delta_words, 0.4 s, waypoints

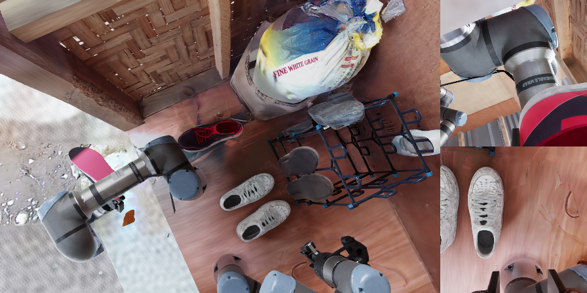R 269 954 -268, -14 99 -9, 55 0 -83, 44. L -431 1333 -114, 62 -71 33, -65 -24 72, 11. Camera 1368, 0 100 7, 100 0 0

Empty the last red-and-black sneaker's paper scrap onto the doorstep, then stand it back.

R down 1 tipaway 0 open 1 L left 8 down 22 away 1 tipnear 1 cw 1 tipleft 14 close 11
